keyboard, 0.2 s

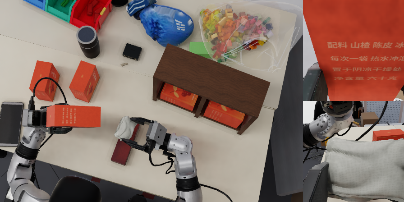R -65 1169 269, -95 0 30, 30 2 95, 56. L -215 1080 280, 69 -71 -15, -1 20 -98, 49. Camera 1392, 0 96 29, 100 0 0

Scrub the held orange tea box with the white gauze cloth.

R> a1 f28 s1 k3 e1 l8 x39 L> a2 f5 s2 j4 x43
